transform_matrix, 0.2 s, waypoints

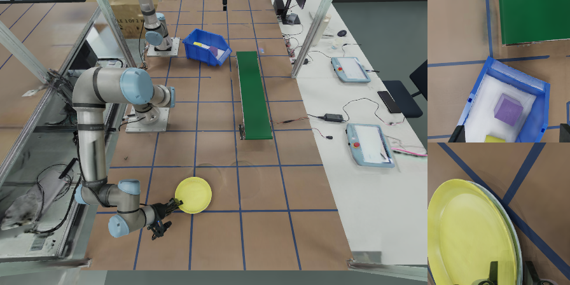R 247 -932 31, 53 38 -76, -62 -44 -65, 29. L 497 218 364, 3 -2 -100, -6 -100 2, 88. Camera 433 -1118 967, -1 50 -87, 100 0 -2
right matrix: 0.582 -0.616 0.530 0.247 -0.813 -0.440 0.382 -0.932 -0.002 -0.653 -0.757 0.031; gripper: 0.029
left matrix: 0.998 -0.060 0.028 0.497 -0.059 -0.998 -0.025 0.218 0.030 0.023 -0.999 0.364; gripper: 0.088

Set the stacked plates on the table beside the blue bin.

right matrix: 0.582 -0.610 0.538 0.248 -0.813 -0.435 0.386 -0.933 -0.001 -0.663 -0.749 0.029; gripper: 0.000
